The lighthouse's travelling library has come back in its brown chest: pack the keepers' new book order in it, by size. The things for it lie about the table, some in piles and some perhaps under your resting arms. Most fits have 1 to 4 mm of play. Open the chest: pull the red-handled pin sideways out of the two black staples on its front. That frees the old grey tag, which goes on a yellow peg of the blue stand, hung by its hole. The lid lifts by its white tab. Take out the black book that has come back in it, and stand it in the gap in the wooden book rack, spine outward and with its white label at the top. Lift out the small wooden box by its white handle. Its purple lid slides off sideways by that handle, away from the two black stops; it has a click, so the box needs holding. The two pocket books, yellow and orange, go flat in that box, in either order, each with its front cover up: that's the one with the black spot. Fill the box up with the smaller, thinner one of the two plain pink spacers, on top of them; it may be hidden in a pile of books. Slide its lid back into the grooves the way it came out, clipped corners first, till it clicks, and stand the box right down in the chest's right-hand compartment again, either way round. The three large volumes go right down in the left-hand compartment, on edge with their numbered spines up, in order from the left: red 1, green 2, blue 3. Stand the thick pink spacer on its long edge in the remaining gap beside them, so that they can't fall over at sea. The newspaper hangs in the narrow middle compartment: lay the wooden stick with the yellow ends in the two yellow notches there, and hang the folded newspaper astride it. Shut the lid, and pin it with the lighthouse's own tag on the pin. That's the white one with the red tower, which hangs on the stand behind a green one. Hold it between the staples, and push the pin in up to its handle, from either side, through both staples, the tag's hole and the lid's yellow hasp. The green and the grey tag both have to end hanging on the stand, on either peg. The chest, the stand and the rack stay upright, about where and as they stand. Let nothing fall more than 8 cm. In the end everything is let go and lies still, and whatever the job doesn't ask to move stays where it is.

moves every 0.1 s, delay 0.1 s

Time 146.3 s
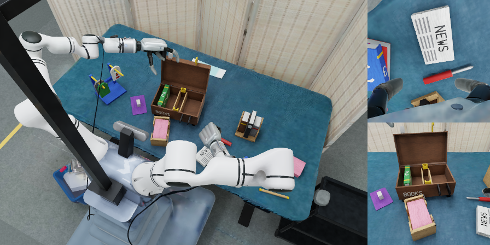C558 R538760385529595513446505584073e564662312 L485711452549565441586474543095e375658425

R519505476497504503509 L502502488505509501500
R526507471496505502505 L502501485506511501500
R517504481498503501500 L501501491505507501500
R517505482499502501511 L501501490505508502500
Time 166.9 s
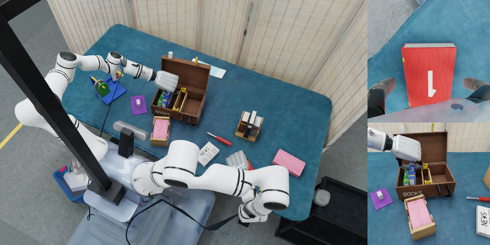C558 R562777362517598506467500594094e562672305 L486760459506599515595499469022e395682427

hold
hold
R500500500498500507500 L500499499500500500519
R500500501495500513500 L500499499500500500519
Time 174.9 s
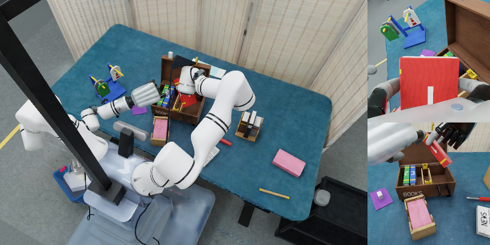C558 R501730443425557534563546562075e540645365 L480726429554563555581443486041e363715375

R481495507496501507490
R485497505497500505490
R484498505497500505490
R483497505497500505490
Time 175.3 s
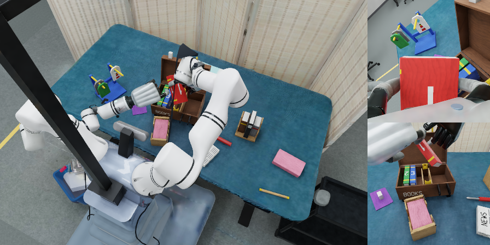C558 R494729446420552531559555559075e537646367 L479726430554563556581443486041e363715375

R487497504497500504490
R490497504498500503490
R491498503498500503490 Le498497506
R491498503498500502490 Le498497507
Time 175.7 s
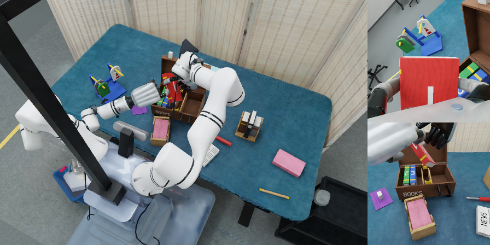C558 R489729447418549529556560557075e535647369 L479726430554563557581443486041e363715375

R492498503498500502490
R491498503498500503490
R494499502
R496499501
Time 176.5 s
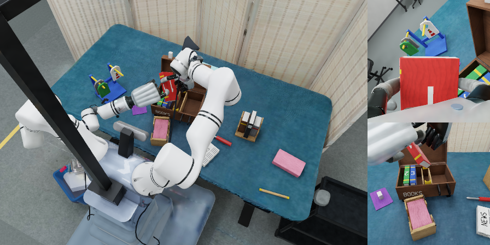C558 R487728448417548528554563555075e533648370 L479726430554563556581443486041e363715377

L504504503
L508508507
L507507506
L505505505499500500500
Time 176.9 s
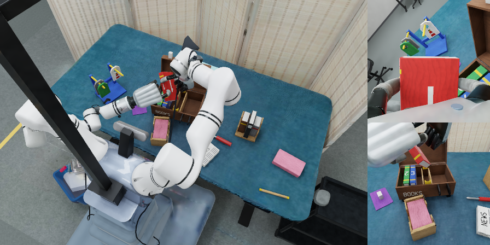C558 R486728448417547528554563556075e533648371 L481728431554563556581443486041e364715378

L505504506
L505505506
L503502503
L503502503e502499508
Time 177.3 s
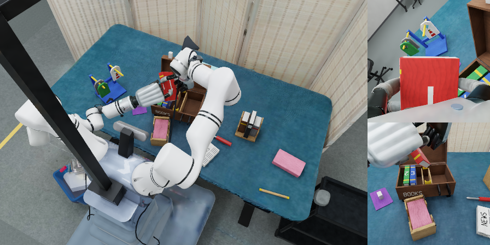C558 R486728448417547528554563556076e533648371 L483730432554564555581443486042e366716380

L504503504e503499510
L504506503
L503504503
L503503502
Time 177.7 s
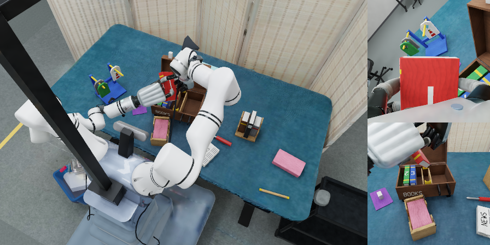C558 R486728448417547528554563556076e533648371 L484732434554564555581444486042e367716383

L502501502500501499460
L501500501500501500460
L500499501500500500482
L500499501500499500486
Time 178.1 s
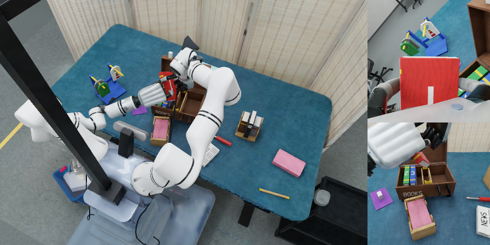C558 R486728448416547528554563556076e533648371 L485732434555564554581443485021e368716384

L500500501500499500486
L500500501500500500486
hold
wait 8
R500500500500500500532
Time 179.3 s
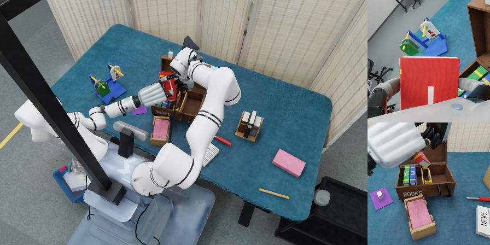C558 R486728448416547528554563556076e533648371 L485732434555564554581443485021e368716384

R500500500500500500532
R500500500500500500525
R500500500500500500506
hold
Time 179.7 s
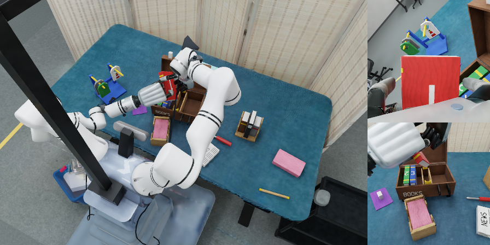C558 R486728448416547528554563556093e534648370 L485732434554564555581443486021e368716384

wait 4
R511494497
R522488493
R530485492
R530485491
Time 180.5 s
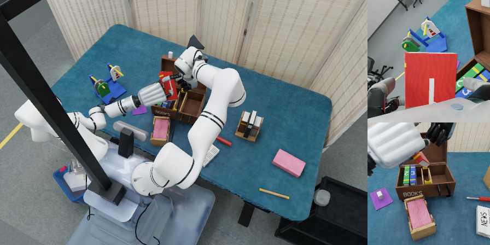C558 R493724445416548527554563556093e538646366 L485732434554564555581443486021e367715385

R528496485500499497500 L497502503497501504490
R526507479500497493500 L494504507495503509490
R525513475500495492500 L491505510495504511490e484476529
R516507486500497495500 L494503507497503507490
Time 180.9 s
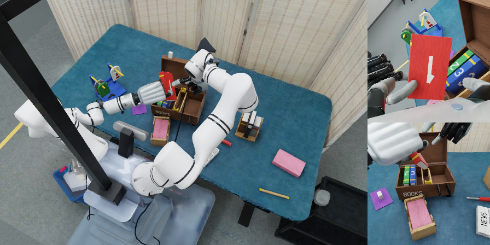C558 R503725437419554523556559559093e544643360 L483733436550572549586450486021e365711389

R516508486500497495500 L495504505497503507490
R519511481501495493500 L494505506495504509490
R526515475500496492500 L492505510495504511490
R517509484500497495500 L495502508498502507490
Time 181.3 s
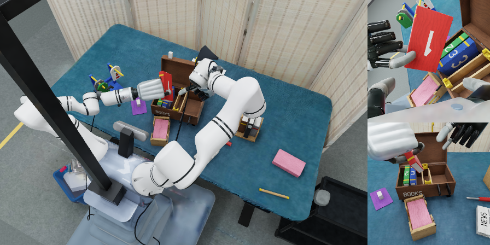C558 R511730430423561519558553562093e548642355 L481735438543581540590459485021e361702399

R516509485500497495500 L495502507498503507490
R520511481500495493500 L494504507495504509490
R526515474499495491500 L492505510496504511490
R517509484500497494500 L495504506498503507490
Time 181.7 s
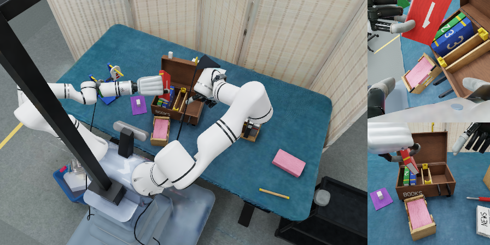C558 R518734422429569514559548565093e551642351 L478737441535587533593469482022e361692408

R515509484500497495500 L495504507497503507490
R520511480501496493500 L493506508495503509490
R526515474500496492500 L492505512496504511490
R517510483500497495500 L494504508498503507490
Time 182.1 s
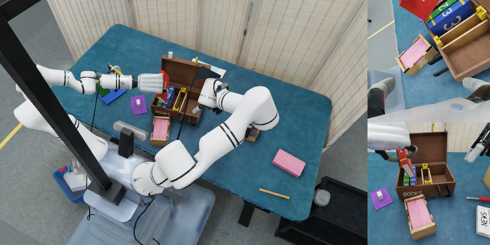C558 R525739414435575510559542569094e554642346 L476739443526593525595478480022e364679417

R516510484500497495500 L494503509499503507490
R519511480500495493500 L493505508495504509490
R525515474499495491500 L492504512496504511490
R517510483500498494500 L494503509499503507490e514479508
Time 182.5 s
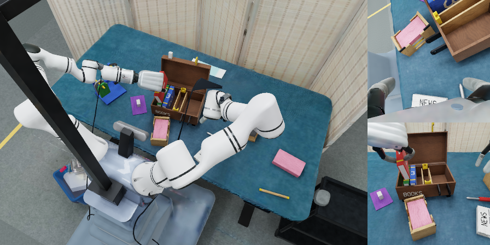C558 R533743407441581506558537573094e557643341 L474741445516597518596488476022e371666423

R516510483500498495500 L495503509498503507490
R520512479500495493500 L493505510496504509490
R524515473499495492500 L493503513497505510490
R516509483500497495500 L494503509499503507490
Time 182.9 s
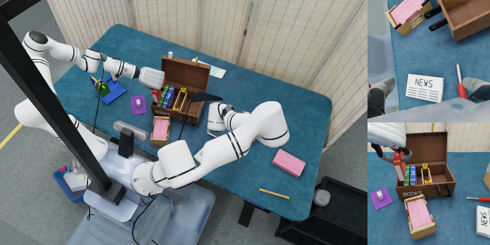C558 R540748399449586503557531576094e559646335 L472743448506599510596497471022e378657426

R516509483500498495500 L498500506501501503490
R521512480500496493500 L499500503
R525516474499496491500 L500499503
R515510482500497494500 L499500503
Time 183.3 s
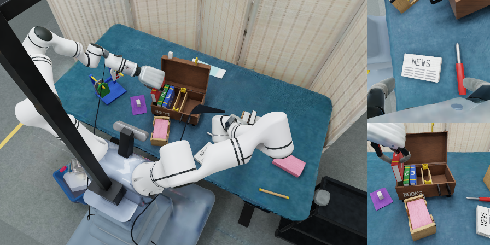C558 R548752391458591500556526579094e562649329 L471743448503599510595500470022e382654427

R514510482500497495500 L499500503
R519512479500495493500 L500500503
R524516473499496492500
R515510482500497495500
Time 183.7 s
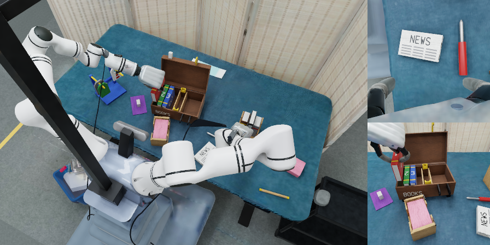C558 R555757383466594498553521582094e563653322 L471743449503599511596500470022e382654427

R516510482500497495500
R520512479500496493500
R524516473499496492500
R515511482499497495500
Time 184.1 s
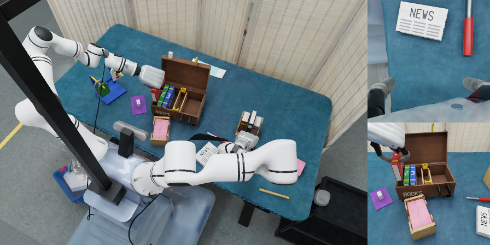C558 R562761375476597496550516585094e564656314 L471743449503599511596500470022e382654427

R515510483500497495500
R519512480500495493500
R525516471499496492500
R515511481500497495500
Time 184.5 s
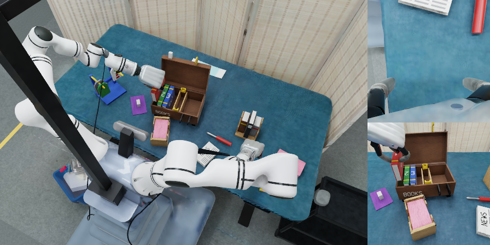C558 R570765367485599495546511588094e563660306 L471743449503599511596500470022e382654427

R515511481500497495500
R519513479500495493500
R524516472499495491500
R515510481499497495500
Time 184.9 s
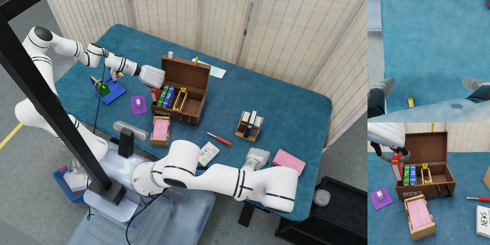C558 R577770360495600495541507591094e562664299 L471743449503599511596500470022e382654427

R515510481499497495500
R520512479500495492500
R522516473499496492500
R515511481499497495500
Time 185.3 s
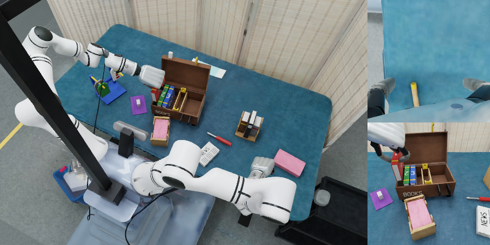C558 R584775352504600494537504593094e560668295 L471743449503599511596500470022e382654427

R513508485499497495500
R513507487500497495500
R511507486500498496500
R509506488500498496500
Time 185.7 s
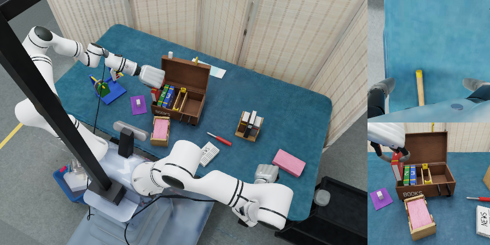C558 R589778347511599495533502594094e558672292 L471743449503599511596500470022e382654427

R508505490500499497500
R506504492500499498500
R505503494
R505503493499499498500
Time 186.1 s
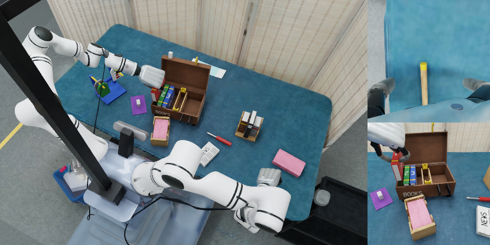C558 R591779344514599495531500595094e557674292 L471743449503599511596500470022e382654427

R505503493
R505504493500499498500
R503502495
R501501497
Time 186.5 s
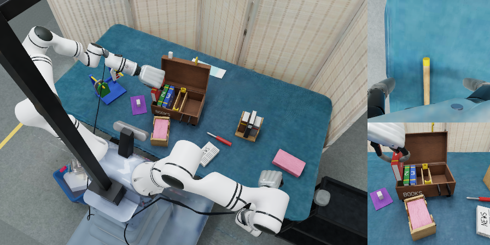C558 R593780342517598495530500595094e557676291 L471743449503599511596500470022e382654427

hold
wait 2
L498500500499502499490
L497501500498503499490
L497504499
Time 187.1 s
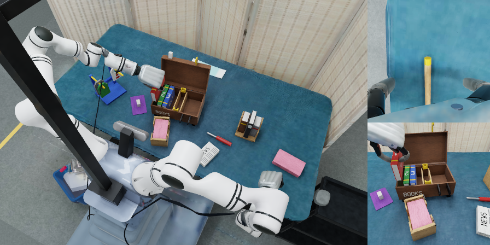C558 R593780342517598495530500595094e557676291 L470743450504599510595499469022e382655427

L500506499
L500506499
L499507500
L499507499
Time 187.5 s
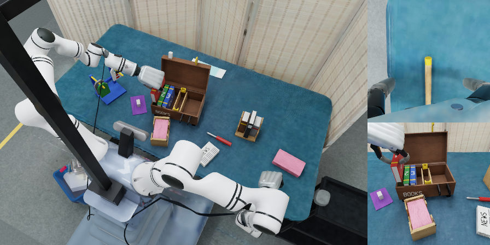C558 R593780342517598495530500595094e557676291 L471745449504599510595499468022e383657428

L499506499
L501504499
L504503499
L503505499
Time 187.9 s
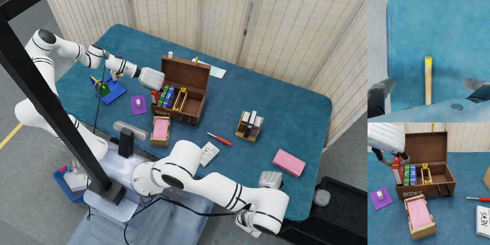C558 R593780342517598495530500595094e557676291 L471747449504599509595499468022e383658428

L502506500
L501506500
L500506500
L499505497
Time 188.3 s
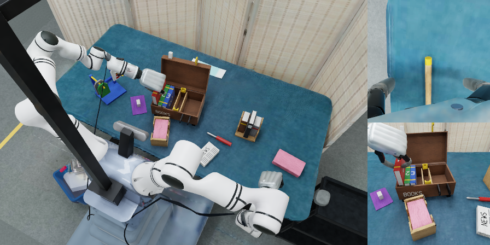C558 R593780342517598495530500595094e557676291 L472749449504599509595499468022e384660428

L498503495
L499503497496500501490
L501503502493500502490
L502504504492501502490
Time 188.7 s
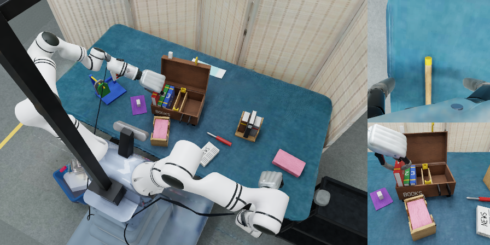C558 R593780342517598495530500595094e557676291 L471751449502600504595499469022e386661429

L502504504493501502490
L501505502497501501490
L501506500
L500505498
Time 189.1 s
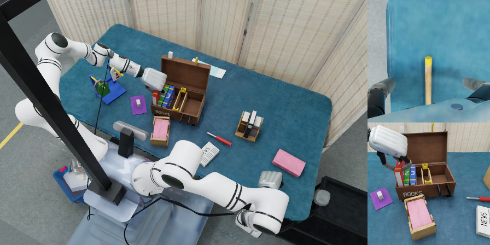C558 R593780342517598495530500595094e557676291 L472753450501600498595499468022e391663429

L499506499
L498507500
L499506500
L499506500
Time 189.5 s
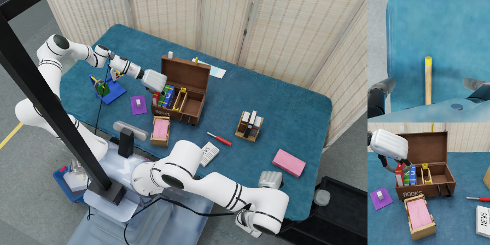C558 R593780342517598495530500595094e557676291 L472755450501600498595499468022e391664429

L499507499
L499505499
L499505499
L499507500
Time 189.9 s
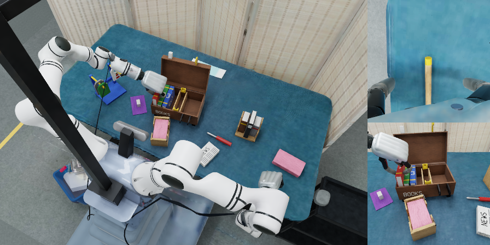C558 R593780342517598495530500595094e557676291 L472757450501600498595499468022e392667429

L498506500
L498506500
L499507500
L499506499
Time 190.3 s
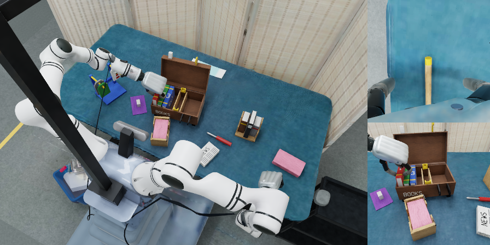C558 R593780342517598495530500595094e557676291 L472759450501600498595499468022e392668429

L499503499
hold
hold
hold
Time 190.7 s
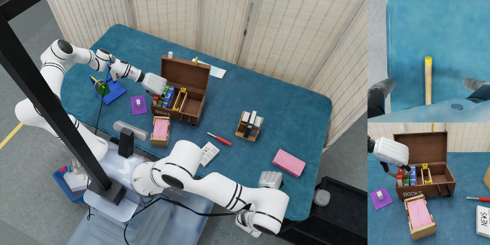C558 R593780342517598495530500595094e557676291 L471760450501600498595499468022e392669429

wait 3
R500500500500500500484 L499500500500500500519
R500500500500500500484 L499500500500500500519
R500500500500500500494 L500500500500500500513
hold
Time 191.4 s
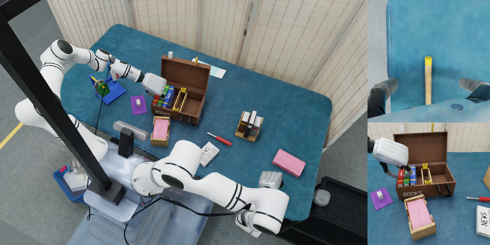C558 R593780342517598495530500595085e557676291 L471760450501600498595499468027e392670429

hold
hold
hold
R500500500500500500482
R500500500500500500482
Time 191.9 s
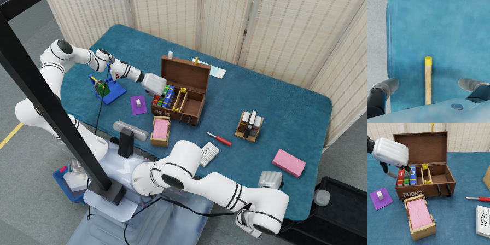C558 R593780342517598495530500595072e557676291 L471760450501600498595499468027e392670429

hold
hold
hold
hold
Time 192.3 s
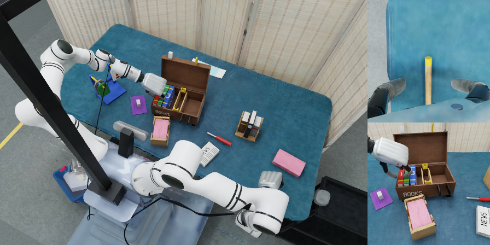C558 R593780342517598495530500595064e557676291 L471760450501600498595499468027e392669429

hold
R500500500500500500482 L500487500
R500500500500500500482 L500475500
R500500500500500500477 L492468505
R500500500500500500484 L484469509
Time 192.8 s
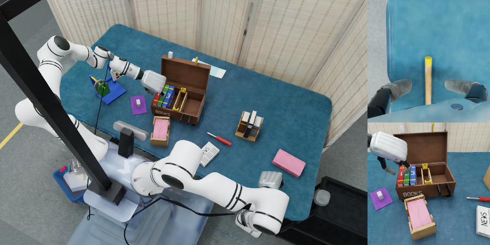C558 R593780342517598495530500595035e557676291 L470753450501600498595499468027e390664429

L485479508
L480486508
L474487509
L471486513
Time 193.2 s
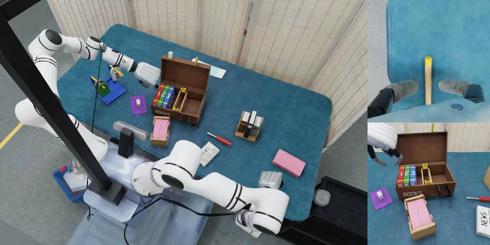C558 R593780342517598495530500595027e557676291 L462745454501600498595498468027e386658428

L481491509
L485493506
L486492506
L485492507
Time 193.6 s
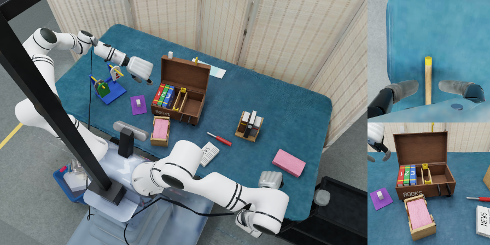C558 R593780342517598495530500595027e557676291 L455741458501600498595498468027e383656428

L488494505e492501498
L489496504e492502498
L492495504
L494495503
